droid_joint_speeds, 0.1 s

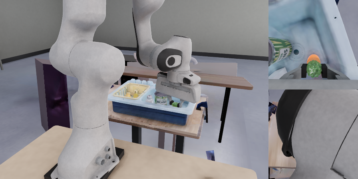R joints -14 7 -16 -157 7 162 29, 333 -203 79, -1 1 -100, -34 -94 -1, 28. Camera -474 -352 467, 85 36 -37, 39 -92 -1

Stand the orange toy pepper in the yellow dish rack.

[-0.08, -0.74, 0.16, -0.07, -0.38, -0.65, 0.30, 0.69]
